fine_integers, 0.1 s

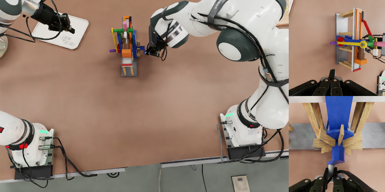R 423 -93 36, 5 57 -82, 100 -7 1, 13. L 418 256 286, -4 -57 -82, -6 -82 57, 0. Camera -210 -24 1088, 33 -2 -94, -9 -100 -1
42268,-9333,3614,-19429,-18234,-6216,1301,41754,25647,28611,25293,-962,-286,2

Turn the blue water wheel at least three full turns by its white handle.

42268,-9333,3614,-19429,-18234,-6216,466,41752,25644,28612,25294,-967,-289,0
